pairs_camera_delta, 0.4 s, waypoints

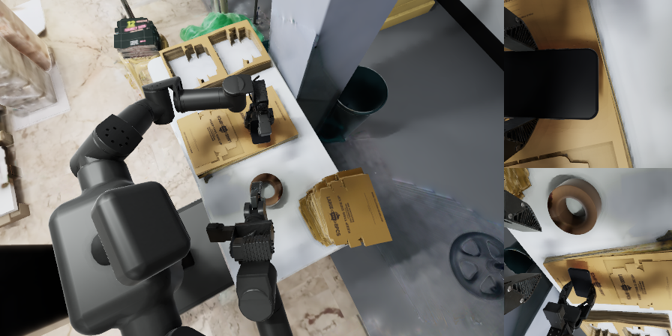R 24 73 761, 10 -42 90, -19 -90 -39, 54. L 30 -188 1063, -1 29 96, -99 16 -5, 80. Camera 1030, 0 -30 -96

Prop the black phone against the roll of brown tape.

R: position x=+0 y=+0 z=+0 rotation rx=+0.0 ry=+0.0 rz=+0.0 grip=-1 | L: position x=+2 y=-3 z=-3 rotation rx=+0.2 ry=+0.5 rz=-0.2 grip=-41
